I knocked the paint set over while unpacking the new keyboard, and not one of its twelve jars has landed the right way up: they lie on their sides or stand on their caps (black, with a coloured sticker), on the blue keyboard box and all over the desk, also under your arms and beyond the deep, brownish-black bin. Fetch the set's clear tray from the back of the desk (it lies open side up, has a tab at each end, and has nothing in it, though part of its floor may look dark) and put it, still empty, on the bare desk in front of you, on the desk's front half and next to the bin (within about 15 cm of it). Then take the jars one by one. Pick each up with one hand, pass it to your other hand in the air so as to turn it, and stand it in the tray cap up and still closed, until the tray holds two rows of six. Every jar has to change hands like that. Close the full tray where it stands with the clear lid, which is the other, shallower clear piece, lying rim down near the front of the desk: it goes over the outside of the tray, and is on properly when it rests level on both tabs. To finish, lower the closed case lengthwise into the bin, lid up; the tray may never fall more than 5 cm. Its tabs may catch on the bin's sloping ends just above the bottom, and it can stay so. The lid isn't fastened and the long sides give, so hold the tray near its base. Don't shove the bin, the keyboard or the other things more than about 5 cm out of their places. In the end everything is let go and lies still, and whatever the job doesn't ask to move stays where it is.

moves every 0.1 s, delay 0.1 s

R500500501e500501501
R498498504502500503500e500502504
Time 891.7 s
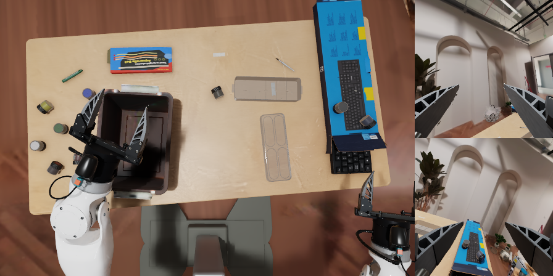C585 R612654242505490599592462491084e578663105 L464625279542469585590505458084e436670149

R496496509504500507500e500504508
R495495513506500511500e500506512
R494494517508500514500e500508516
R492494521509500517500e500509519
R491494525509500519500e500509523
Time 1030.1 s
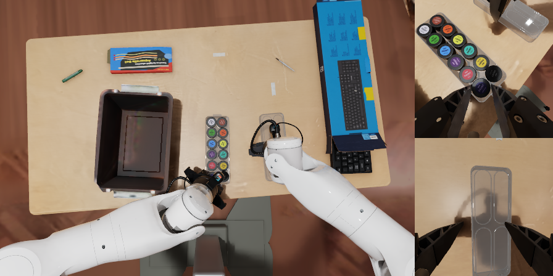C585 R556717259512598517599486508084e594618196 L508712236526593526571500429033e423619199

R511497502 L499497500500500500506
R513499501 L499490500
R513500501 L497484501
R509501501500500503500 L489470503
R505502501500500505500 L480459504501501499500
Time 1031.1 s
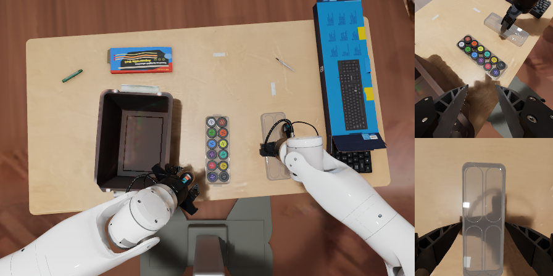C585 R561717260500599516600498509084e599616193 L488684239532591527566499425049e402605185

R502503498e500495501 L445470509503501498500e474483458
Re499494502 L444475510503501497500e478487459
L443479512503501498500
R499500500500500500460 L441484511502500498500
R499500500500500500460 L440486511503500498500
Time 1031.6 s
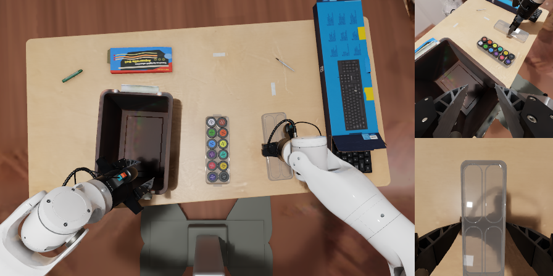C585 R562718259499599515600500509083e600615193 L461671243538588529562499421049e389599164

R498493499500500500460 L437490510503500497500
R498486499500500500460 L436492510502501497500
R483476500500501502460 L432494511502501497500
R468471499500502503490 L432494511503501497500
R449472498500501504490 L431494510503500497500
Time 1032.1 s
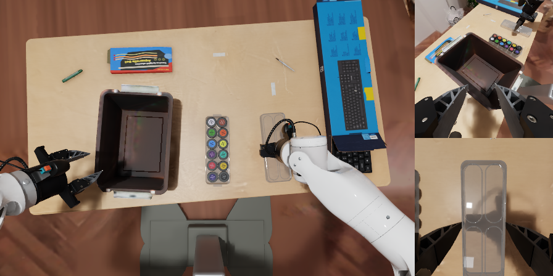C585 R557712258498599514600501508082e599613194 L430666249546584530557499418049e386599154

R438477497499501504490e477490518 L433492510503501497500
R432482496499501504490e470493520 L442489509503501497500
R434486496500501503490 L452487508502501498500
R440492495499501503490 L468491505501501499500
R446496496499501504490 L480494504501500499500e502504507
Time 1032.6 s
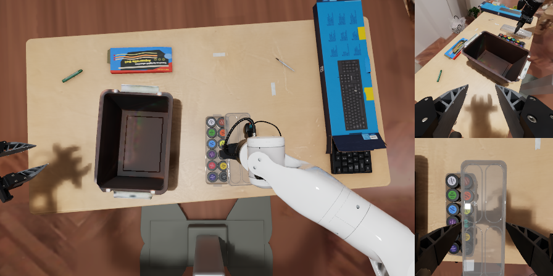C585 R525702256491599513600508504082e588610201 L402661253552579532553500415049e387599156

R468504498498502504490 L491497501e501505503
R485509499498502504490 L497501500
R497506501 L499502500
R499502500
hold
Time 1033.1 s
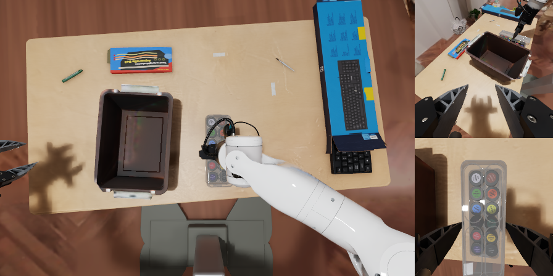C585 R513704255486598511599514502082e580613205 L398659254552579533553500415049e387600158

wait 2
R500507504500501499490
R501515507500502498490
R501514503
R501510500
R501505499
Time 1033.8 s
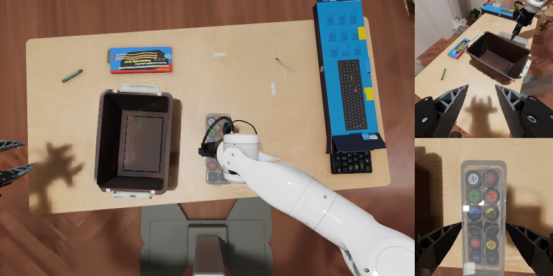C585 R513708257487599511599513500082e578614205 L398659254552579533553500415049e387600158

R501503497
R500503497502500500490
R500505498504500500490
R498504497
R497502497
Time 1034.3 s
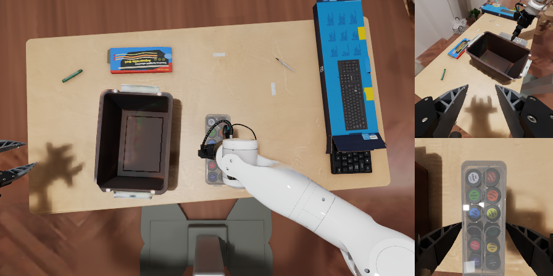C585 R512710256487598515599513500082e578615205 L398659254552579533553500415049e387600158

R496503498501500496490
R496503499501500493490
R496504499500499491490
R497504500500500490490
R497504500500500494490
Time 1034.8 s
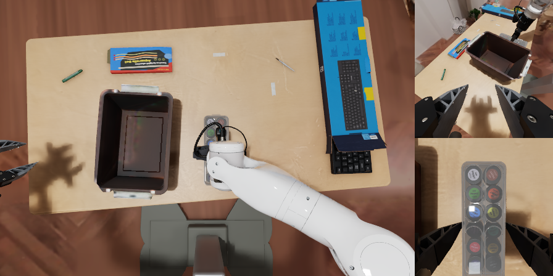C585 R511712256500599516600500500082e573616206 L398659254552579533553500415049e387600158

R498505500
R501504500
R501503499
R501502499
R501502499
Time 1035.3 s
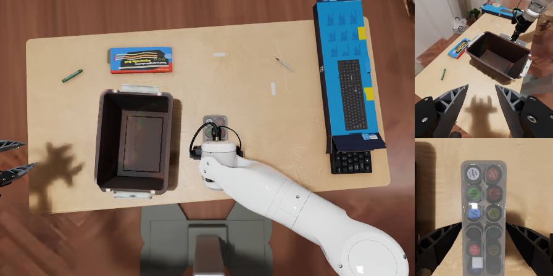C585 R510712256501599516600499500082e569616207 L398659254552579533553500415049e387600158

hold
hold
hold
hold
R501501499500500500514
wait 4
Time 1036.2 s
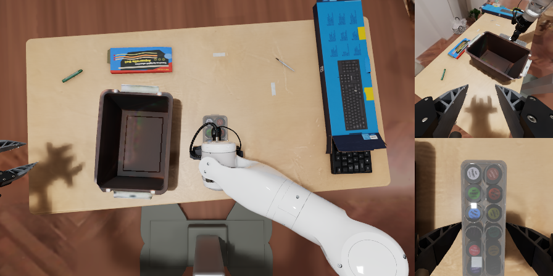C585 R510713256501599516600499501084e570616207 L398659254552579533553500415049e387600158

hold
R501502501504500503500
R501504501508500506500
R501504500511501508500
R500504500514501508500
R500505499515501509500
R500506497515501509500
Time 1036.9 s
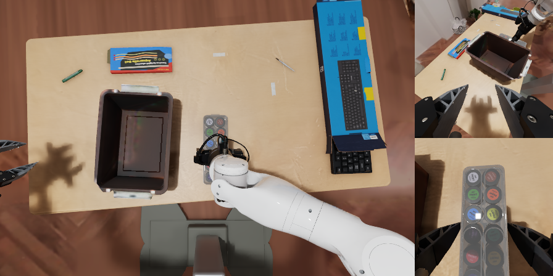C585 R510714257490593536599511500084e579618204 L398659254552579533553500415049e387600158

R500507496513502508500
R500508495512503508500
R500508495511502507500
R500507494508502505500
R500506495503501502460
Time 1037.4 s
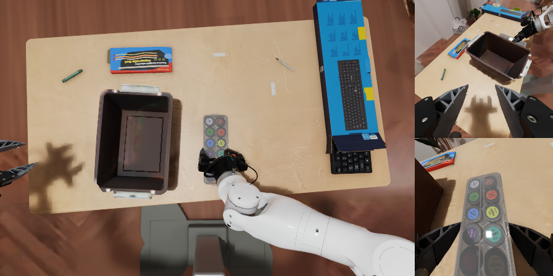C585 R510716258479578559597526500084e587623199 L398659254552579533553500415049e387600158

R500506495500500500460
R500506495499499500460
R500506495498499500460
R501506495498499500460
R501505495
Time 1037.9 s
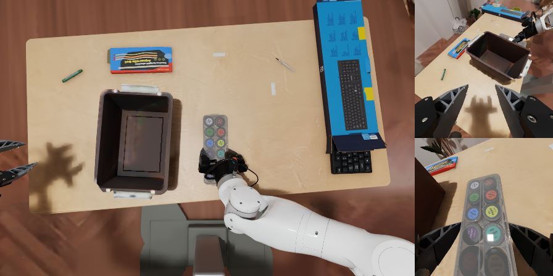C585 R510716258478576562596527501083e588624198 L398659254552579533553500415049e387600158

R501505494
R501504494
R501503495
R501500495
R501497496
R501492498
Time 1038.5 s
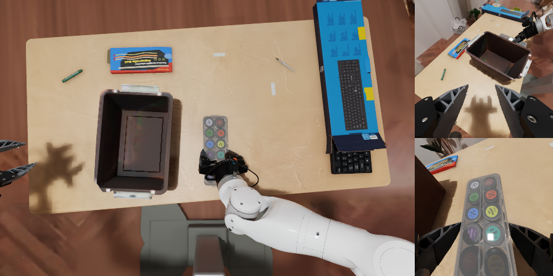C585 R510716257478576560596527501083e589624198 L398659254552579533553500415049e387600158

R500486501
R499484504
R497483507
R496486507
R496489507
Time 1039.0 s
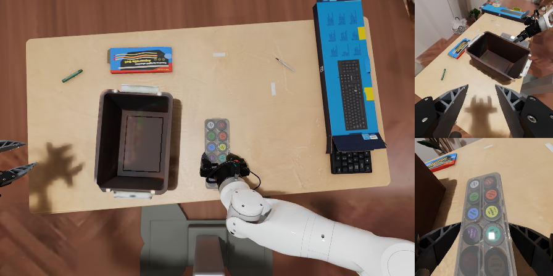C585 R511713255479578559597526500083e590622198 L398659254552579533553500415049e387600158

R497491507
R497491507
R497491507
R497494505
R499497503
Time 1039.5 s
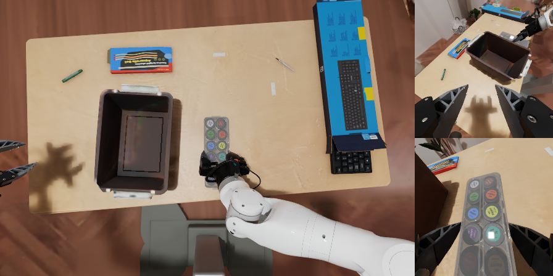C585 R510712256478577560596527501083e590621198 L398659254552579533553500415049e387600158

R499498502
R499498502
hold
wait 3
R500494500
R500489500
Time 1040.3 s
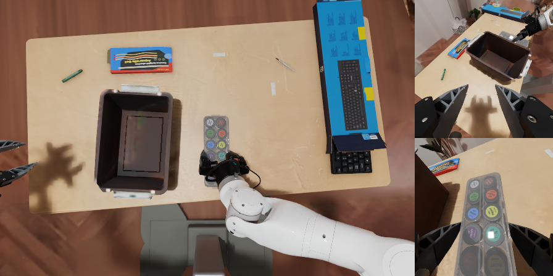C585 R510711256478577560596527501083e590621198 L398659254552579533553500415049e387600158

R500475500
R500465499
R495452501
R493448500
R483448502501501500490
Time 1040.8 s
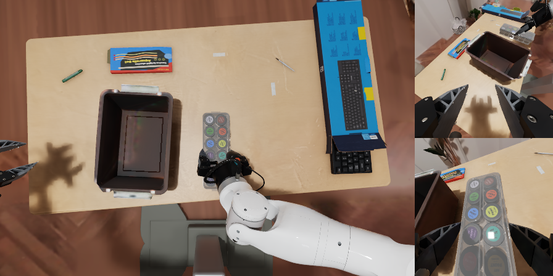C585 R508691256478577560596527500083e591613199 L398659254552579533553500415049e387600158

R476452503
R460464501500500501490
R452476503500501501490
R447487503 L501501501500497498460
R446492504500502500490 L503502502500495495460
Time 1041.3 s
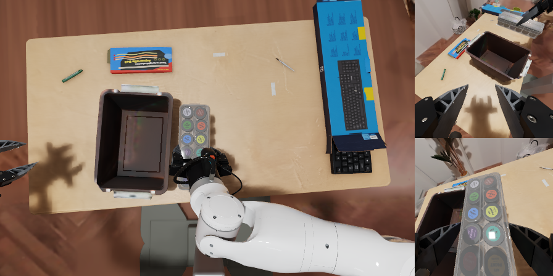C585 R491675258479577561596527498083e580607205 L398659254552578533554500416042e387600158

R446497504 L506505504500488490465
R445500503 L508507507499482487484
R447503503499502500490 L514510507497478486500
R447505503 L520510509495475486500
R450514503 L526510507492475489500
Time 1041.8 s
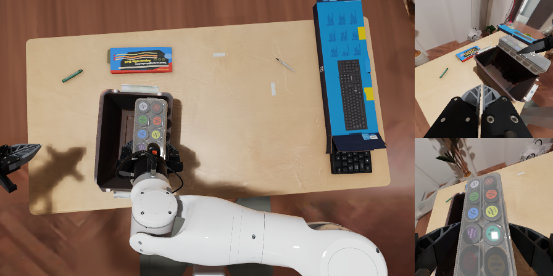C585 R459674261481577561596527496083e550610209 L404662260554567551579482441000e386602153

R453522503499501500490 L530510506489475491500
R471539502 L535509506486476495500
R485552500 L536510506484477498500
R498560500 L542508508483479500500
R499558499 L542510508480480501500
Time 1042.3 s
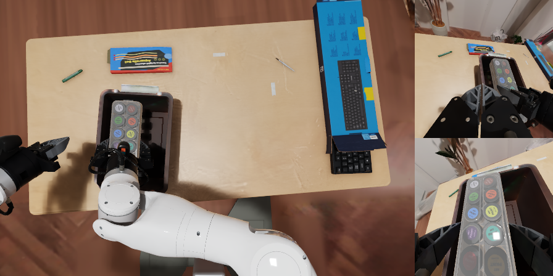C585 R445690263481577561596528495083e532619204 L418667264535576555593466486000e386602153

R502546499 L545514511477482503500
R503535498 L547518513476483504500
R501523499e494517490 L546528518477487504500
R501518498e495514492 L541538520478491503500
R501513497 L527547517482495503500e545521554
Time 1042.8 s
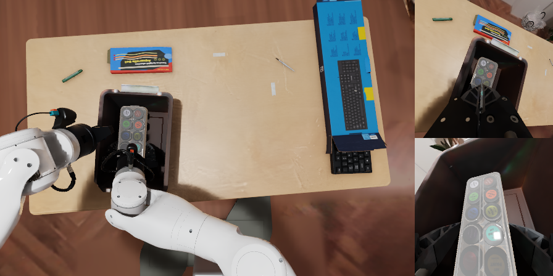C585 R445709263481577561596528494083e526629198 L442680271517596524592476531000e400602182

R500510497 L517550514487499502500e542530540
R500508498 L509539506491500500500
R500506498 L505525502495500500500
R501506497 L501511501
R502505497 L500504499
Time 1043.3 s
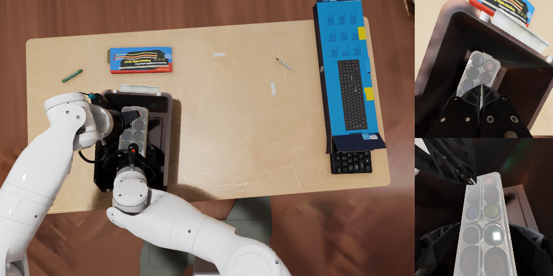C585 R445710263481576562596528494083e525631197 L446696275515598511592482534000e414609196

R502505496
R502505496
R502505497
R502505497
R501504497
R501504497
R501504497
R501504497
R501504497
R501504497
R501503497
R501503497
R501503497
R501503498
R501503498
R501503498
R501503498 L499504500
R501503498 L499508501
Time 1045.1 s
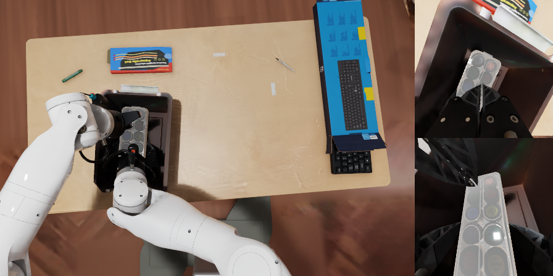C585 R445711263481576562596528495083e525631197 L446696275515598511592483534000e415610197

R501503498 L499514501
R501503498 L499518502500501500500
R501503498 L499517501
R501503498 L500514500
R501503498 L500510500
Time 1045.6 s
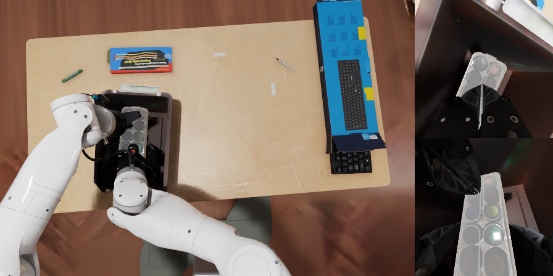C585 R445711263481576562596528495083e525631197 L445703276515598511593483534000e417612198

R501503498 L500509499
R501503498499501499514 L501506499
R501503498 L501505499
R502501498e503506499 L502504499
R502499498e506505500 L501504498
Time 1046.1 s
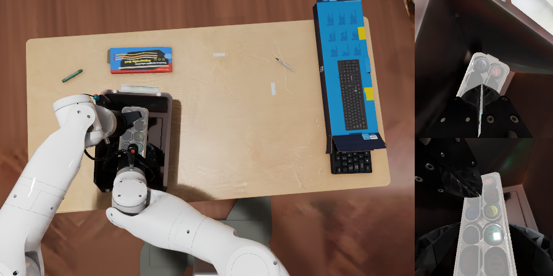C585 R445711263482577562596527494084e525631197 L445705276515598511592482534000e418614198

R502496498499500501500 L501503498
R502493499 L500503498
R503489499500500502500 L500503498
R503485500 L500503498
R503480501 L498497498501501501500
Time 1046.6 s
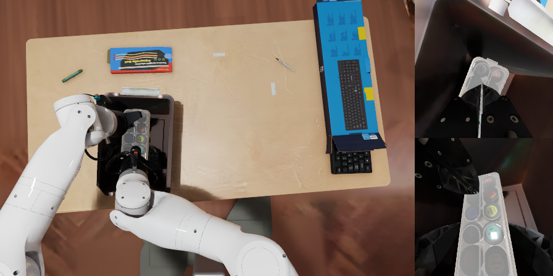C585 R447710261481578560596527494084e529632198 L446705276515598511592482534000e417613198

R502475500 L496490497
R501468501 L493471496504500501500
R501464501 L492455497508500502500
R506453499 L484444494514502502500
R512445496 L478440490517503503500
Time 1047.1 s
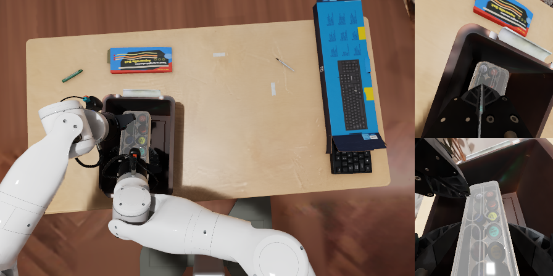C585 R450695258482578560596528494084e538625204 L441689274512597522594482530000e406607188

R519444491 L467445486519503503540
R524446487 L463450485521505503540e461497438
R526456486 L460463484518504503539e470502440
R525463486 L462475484515504502519
R518476489 L472487488510503501507
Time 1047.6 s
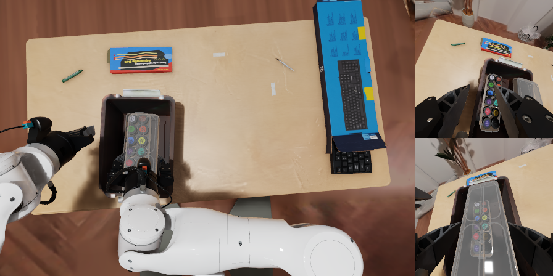C585 R461674252481578560596528494084e551616209 L424667269509586550596480517046e390602165

R511483495 L481493492505502501500
R505491498e505486502 L493497496
R501494502e501487502 L498499499
R499495504
R499496502
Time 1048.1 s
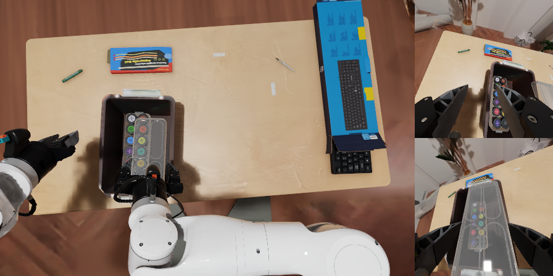C585 R466670249481577560596528494084e557611209 L417665266509583556597480513050e386602156

R499495502
R499495502
R499497502
R499498501
hold
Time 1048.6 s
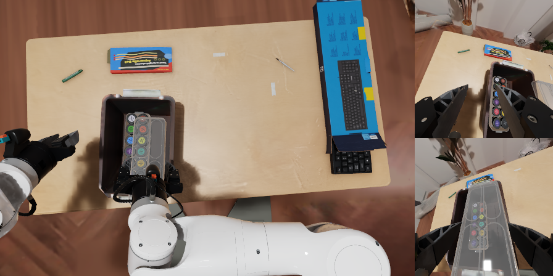C585 R465669249481577561596529494084e558610209 L417664266510582556597480513050e386602156

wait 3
R505499500 L503495500500500499460
R511498501 L505491500499499499460
R526499504502500497500 L519491502495499499464
R536500506503500494500e524481499 L534493503492499498483
R544509510504500493500e528481498 L549498506492499497500
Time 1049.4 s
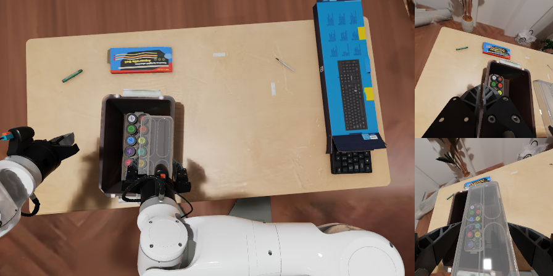C585 R472668250482576562596526495084e563609209 L423663265510585551596479516001e388602160

R547515514505499493500 L555503507493498497500
R547528513503500493500 L559508506493500498500
R543532513502500495500 L558511505493500499500
R539539510501500495500 L557514505494499499500
R536543509501500495500e514510495 L557518504494499498500e528513537
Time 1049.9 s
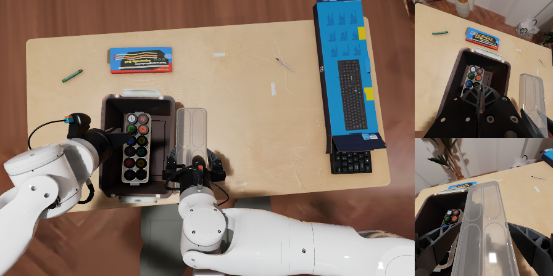C585 R494679257490573567599517497084e576607207 L452665268513591540595477522000e397602179

R532547508501500495500 L556520504493500498500e531517536
R531547509502500494500 L558521504493500498500
R526550506502500494500 L557523504494499499500
R524552505502500494500 L556524504494499499500
R516547502501500495500 L553527503494499498500e542522525
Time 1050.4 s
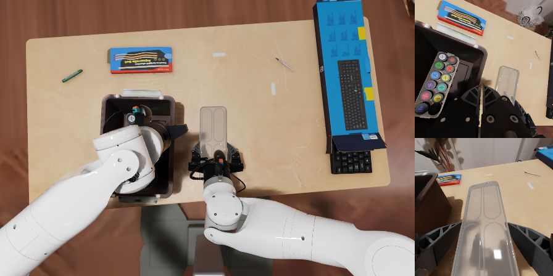C585 R509702262496571571600508498084e579614205 L481676270515594530594477526000e415608196

R511540501501500495500 L552528503494499498500e544525521
R505527500501499496500 L551531502492498498500
R503518498501500497500 L550532503492498498500
R501512499 L543535503491498498500
R501511498500500498500 L538539502490498498500
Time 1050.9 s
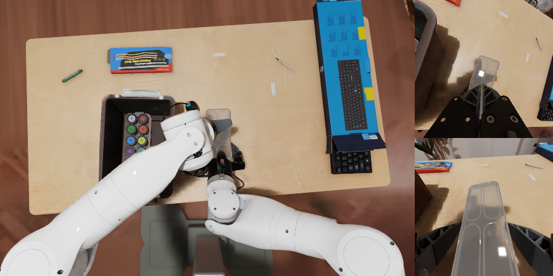C585 R513717263500569572600502498084e574622204 L510692272519597517592477531000e441618206

R501508499 L525536501491497498500e547523500
R501505498 L514531499491498497500e540521496
R501504498 L505523499492498497500
R501503498 L501515500495498499500
R501502498 L500506500
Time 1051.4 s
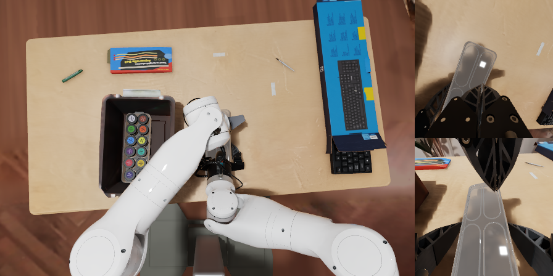C585 R513719263501569573600500498084e573624204 L517705272522598505591478536000e459625206

R500502498
R500502498
R501502498
R501502498
R501502499
R501502499
R500502499
R500502499
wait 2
L500503500
L500505500
L500510500
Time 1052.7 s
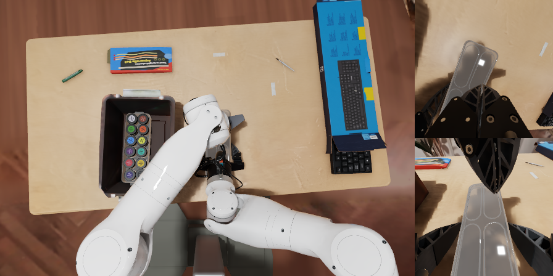C585 R513719263501569573600500498084e573624204 L517707272522598503590478537000e462626206

L500515500
L500514499
L500512499
L500510500
L500509500
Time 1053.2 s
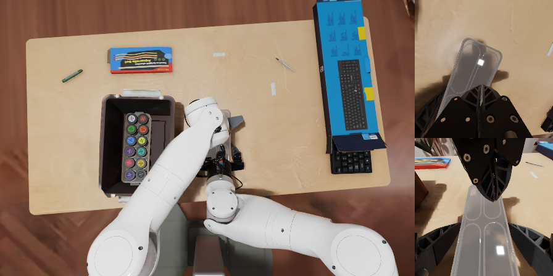C585 R513719263501569573600500498084e573624204 L518712272522597503590478537000e465627205

L500509500
L499510499
L498511498
L498511498
L498509498
